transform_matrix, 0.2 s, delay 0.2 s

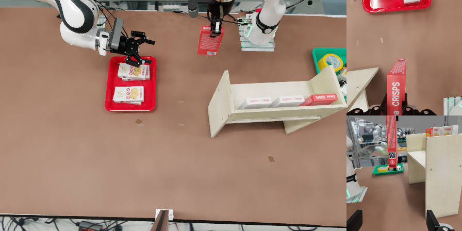R 337 -68 301, 8 97 -25, 99 -10 -8, 89. L 349 156 447, -6 3 -100, -100 7 7, 22. Camera 866 21 1045, -32 0 -95, -2 100 1
right matrix: 0.099 0.992 0.077 0.337 0.239 -0.099 0.966 -0.068 0.966 -0.078 -0.247 0.301; gripper: 0.089
left matrix: -0.070 -0.995 -0.064 0.349 -0.997 0.068 0.027 0.156 -0.023 0.066 -0.998 0.447; gripper: 0.022

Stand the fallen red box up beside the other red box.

right matrix: 0.081 0.995 0.061 0.343 0.384 -0.087 0.919 -0.093 0.920 -0.051 -0.389 0.292
left matrix: -0.039 -0.999 -0.036 0.353 -0.999 0.039 -0.006 0.220 0.008 0.036 -0.999 0.440
